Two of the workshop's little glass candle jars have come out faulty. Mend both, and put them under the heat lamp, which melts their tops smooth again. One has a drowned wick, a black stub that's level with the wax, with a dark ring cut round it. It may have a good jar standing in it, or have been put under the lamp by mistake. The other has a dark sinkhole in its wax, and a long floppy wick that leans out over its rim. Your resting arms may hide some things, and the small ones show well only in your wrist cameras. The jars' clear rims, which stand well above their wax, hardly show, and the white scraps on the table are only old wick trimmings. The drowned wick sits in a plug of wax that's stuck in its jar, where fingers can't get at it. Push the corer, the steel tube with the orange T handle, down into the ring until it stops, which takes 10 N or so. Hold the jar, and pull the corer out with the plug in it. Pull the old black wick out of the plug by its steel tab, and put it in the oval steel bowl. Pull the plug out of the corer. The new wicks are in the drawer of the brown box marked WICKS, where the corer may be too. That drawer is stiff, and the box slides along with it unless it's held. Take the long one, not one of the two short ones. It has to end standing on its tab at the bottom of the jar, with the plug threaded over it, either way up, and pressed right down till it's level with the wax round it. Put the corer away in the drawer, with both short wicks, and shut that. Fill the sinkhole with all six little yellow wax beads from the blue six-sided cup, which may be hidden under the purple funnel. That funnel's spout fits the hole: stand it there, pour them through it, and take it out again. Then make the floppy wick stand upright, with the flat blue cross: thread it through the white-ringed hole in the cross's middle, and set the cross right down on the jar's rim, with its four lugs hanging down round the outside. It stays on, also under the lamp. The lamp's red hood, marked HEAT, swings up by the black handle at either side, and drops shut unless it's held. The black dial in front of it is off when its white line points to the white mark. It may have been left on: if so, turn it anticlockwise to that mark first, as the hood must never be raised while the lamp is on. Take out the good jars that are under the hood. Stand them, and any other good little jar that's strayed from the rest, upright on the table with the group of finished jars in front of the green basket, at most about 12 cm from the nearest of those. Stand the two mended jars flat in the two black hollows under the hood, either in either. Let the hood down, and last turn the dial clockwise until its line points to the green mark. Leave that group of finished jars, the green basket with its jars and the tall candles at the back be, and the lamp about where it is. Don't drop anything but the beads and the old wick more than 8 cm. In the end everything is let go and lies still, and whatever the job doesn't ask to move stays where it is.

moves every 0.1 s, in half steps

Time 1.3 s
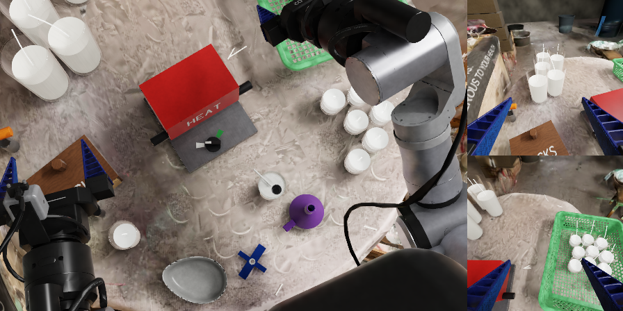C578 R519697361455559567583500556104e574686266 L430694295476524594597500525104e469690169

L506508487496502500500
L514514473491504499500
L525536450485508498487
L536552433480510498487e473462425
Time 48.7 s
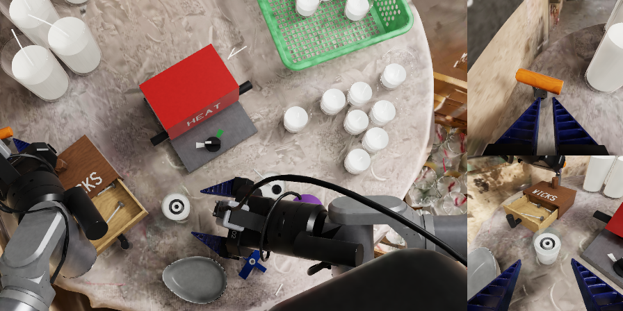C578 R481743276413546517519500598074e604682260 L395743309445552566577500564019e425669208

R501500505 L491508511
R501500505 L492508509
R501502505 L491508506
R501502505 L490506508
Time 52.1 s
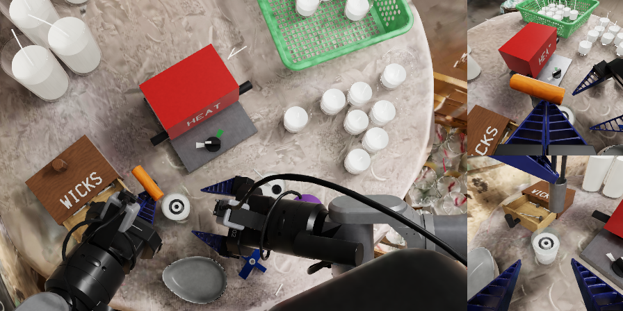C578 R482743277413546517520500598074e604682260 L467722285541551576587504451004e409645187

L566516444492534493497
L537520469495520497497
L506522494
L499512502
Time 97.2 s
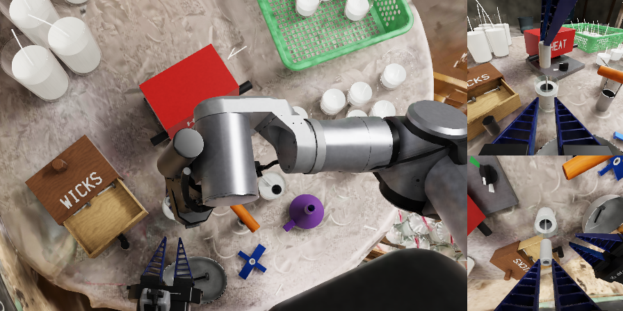C578 R473724279473596494526501404018e559668287 L472738265507519598600500493024e432674169

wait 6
R500502500
R500504500
R503508499
R503512499
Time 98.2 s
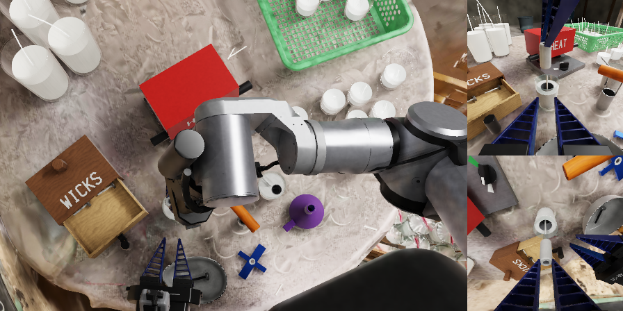C578 R473725279473596494527501404018e560669287 L472739265507519598600500493024e432674169

R502514501
R502514501e506496506
R502510501e506494509
R503504502
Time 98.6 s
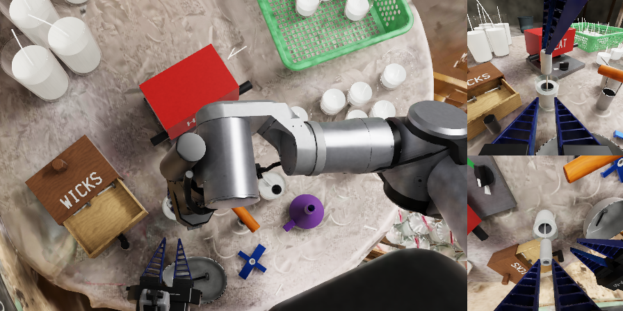C578 R473728279473596494527501404018e560669287 L472739265507519598600500493024e432674169

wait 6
R499502502
R499504502
R501506503
R501506503
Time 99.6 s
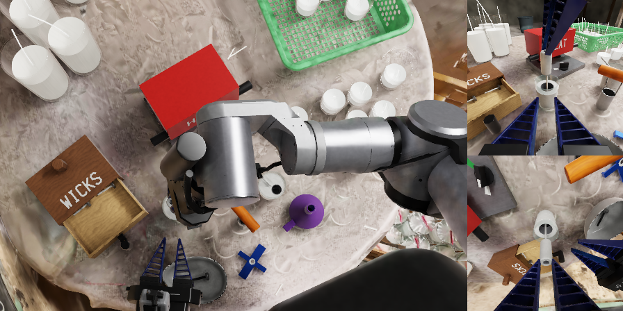C578 R473728279473596494526501404018e561669287 L472739265507519598600500493024e432674169

R502504501
R500504500
hold
hold
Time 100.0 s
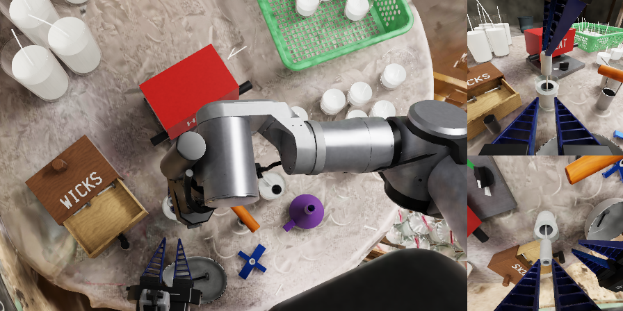C578 R473728279473596494526501404018e561669287 L472739265507519598600500493024e432674169

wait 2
R502502501
R502504501
R500508500499502502490
R500510500
R503512499
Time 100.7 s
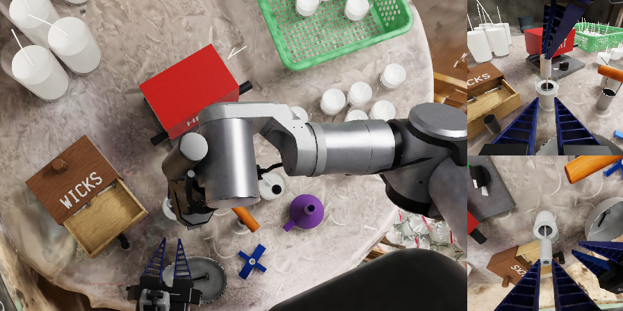C578 R473730279472596493526501403018e561669286 L472739265507519598600500493024e432674169

R503512502
R502514501
R502514501
R503514499
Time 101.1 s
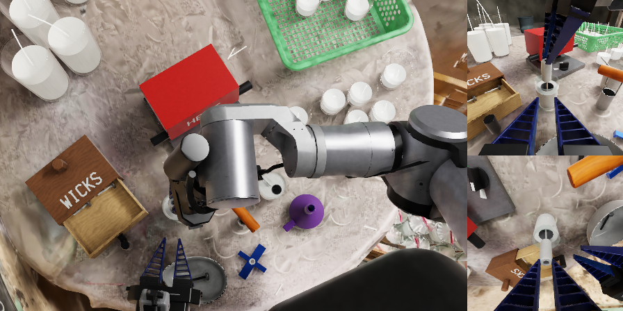C578 R473732279472596493526501403018e562670286 L472739265507519598600500493024e432674169

R501514498
R500512500e501494505
R500512500e501494505
R501512503
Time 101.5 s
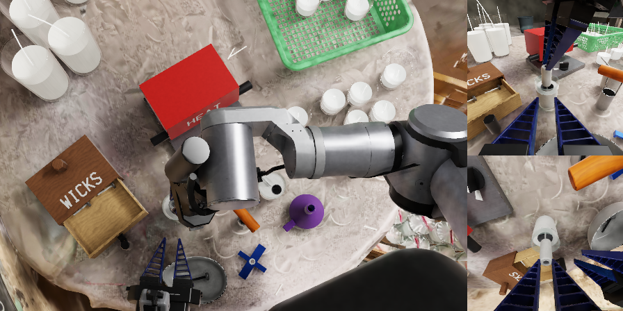C578 R473735279472596493526501403018e562670286 L472739265507519598600500493024e432674169

R502512501
R500514500
R500514500
R500512500
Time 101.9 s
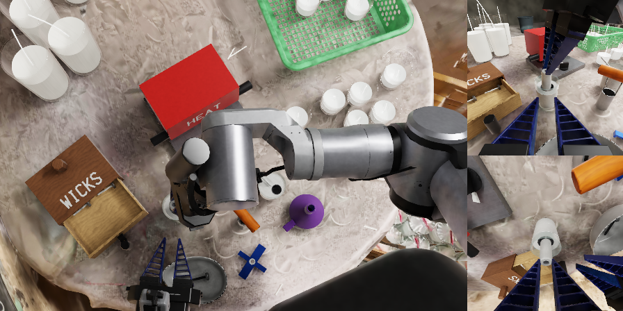C578 R473738279472596493526501403018e562671286 L472739265507519598600500493024e432674169

R500512500
R500514500
R500514500
R501514498
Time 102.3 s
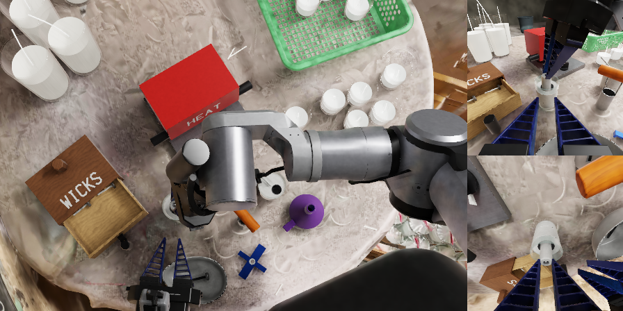C578 R473740279472596493526501403018e562671285 L472739265507519598600500493024e432674169

R501514498
R500512500e501496505
R500512500e501494505
R501512503
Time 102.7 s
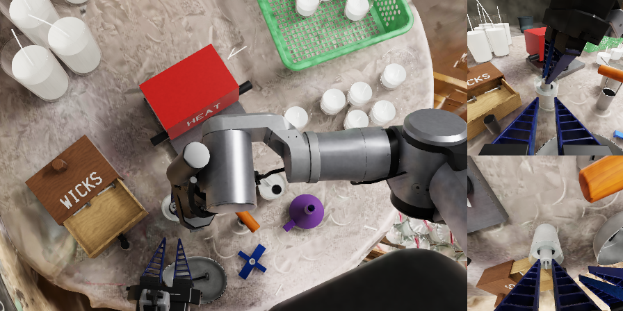C578 R473743279472596493526501403018e562671285 L472739265507519598600500493024e432674169

R502510501
R502508501
R500510500
R500510500
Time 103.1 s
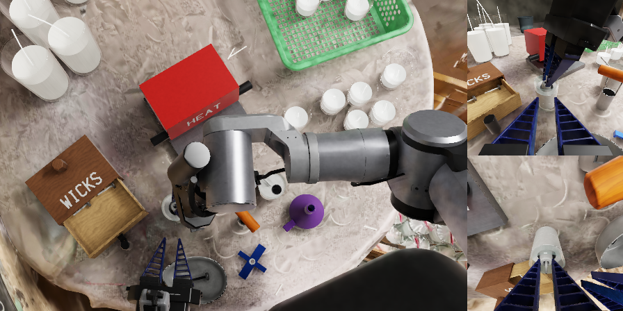C578 R473744279472596493526501403018e562671285 L472739265507519598600500493024e432674169

R500508500
hold
hold
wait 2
R500500500502498501514
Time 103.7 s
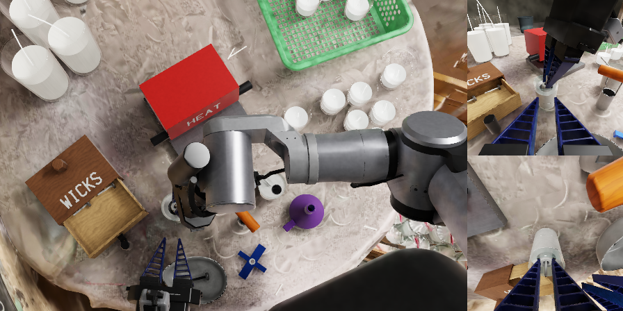C578 R473745279472596493526501403018e561672284 L472739265507519598600500493024e432674169

R500500500502498501510
R503500499500500500507
R504502500
R504502500
R504502500
R504502500
R504502500
R504500500
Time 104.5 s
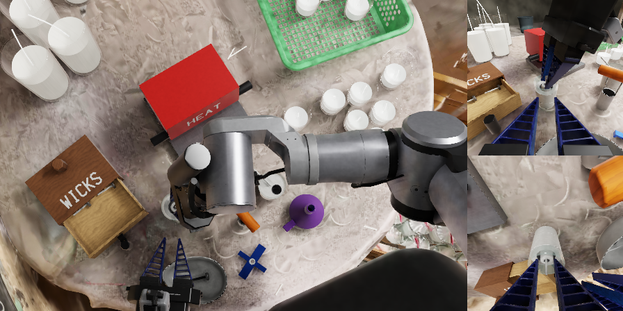C578 R472745279471596494526502404024e562672284 L472739265507519598600500493024e432674169

R504496500
R502490501
R499486502
R497486501
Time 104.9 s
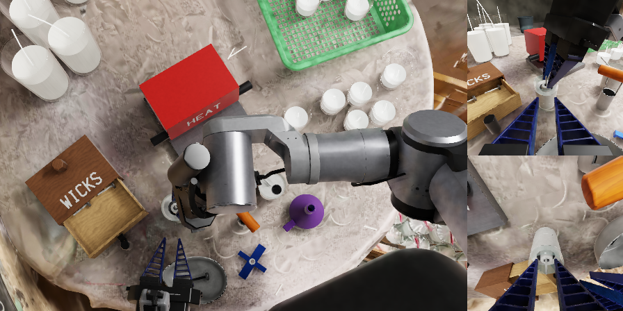C578 R473744279473596494526501404026e562671285 L472739265507519598600500493024e432674169

R495488501
R496492500500500500482
R497494501500500500482
R496494500499500502491
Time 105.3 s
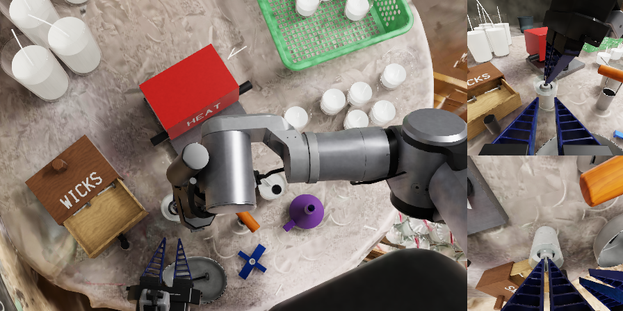C578 R473743279473596494526501404008e561671285 L472739265507519598600500493024e432674169

R496496500
R497496501
R496496502
R497496501
R496496500
R496496500
R497496501
R497498501
R496498500
R496496500
R497496501
R497496501
R497498501
R497498501
R497498501
R496496500
R496496500
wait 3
R497500501
R497504501
R500508500
